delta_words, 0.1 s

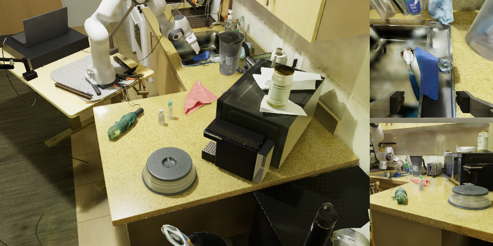R 70 1141 2218, 38 90 20, 39 4 -92, 73. Camera 1240, 0 64 77, 100 0 0

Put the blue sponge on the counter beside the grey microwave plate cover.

R right 8 down 13 away 4 tipaway 0 open 1
